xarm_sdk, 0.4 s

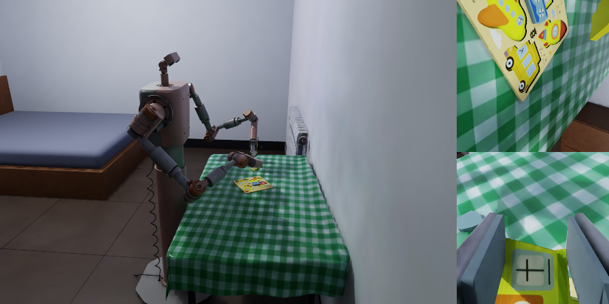R 496 69 133, 45 80 -39, 83 -54 -16, 28. L 462 209 118, 0 -83 -56, -2 -56 82, 78. Camera 513 -1776 863, -10 93 -34, 99 10 0
right.set_servo_cartesian([496.3, 68.9, 132.6, -158.1, -65.0, 37.0])
right.set_gripper_position(300)
left.set_servo_cartesian([462.0, 208.6, 117.6, 124.4, -1.0, -0.4])
left.set_gripper_position(850)

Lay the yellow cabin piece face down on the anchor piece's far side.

right.set_servo_cartesian([489.6, 75.3, 149.6, -150.6, -70.7, 35.1])
right.set_gripper_position(244)
left.set_servo_cartesian([459.6, 198.1, 130.1, 115.2, -0.7, -0.2])
